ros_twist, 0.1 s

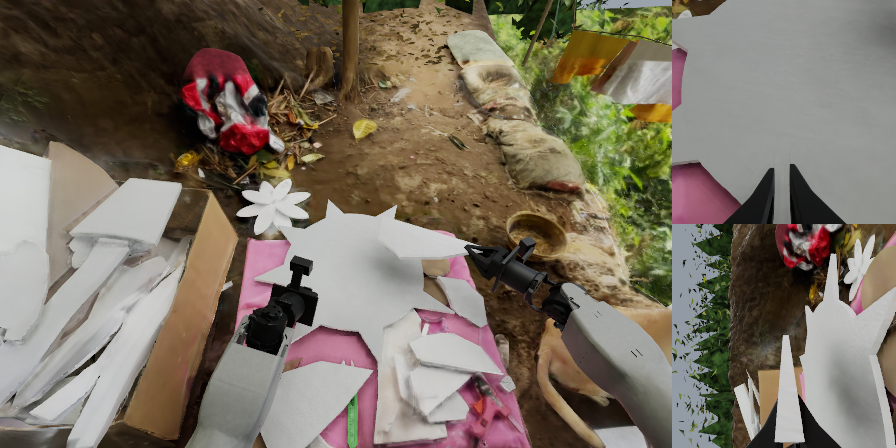R 619 -260 132, 74 65 -14, -9 -11 -99, 6. L 548 128 66, 72 -25 -65, -34 -94 -2, 10. Base. Camera 159 61 767, 65 -1 -76, -1 -100 0

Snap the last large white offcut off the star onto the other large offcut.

right_twist: {linear: {x: -0.090, y: 0.111, z: 0.070}, angular: {x: 0.01, y: -0.07, z: 0.09}}
right_gripper: {position: 0.000}
left_twist: {linear: {x: -0.039, y: -0.010, z: 0.083}, angular: {x: -0.10, y: -0.11, z: 0.02}}
left_gripper: {position: 0.030}
cmd_vel: {linear: {x: 0.000, y: 0.000}, angular: {z: 0.00}}
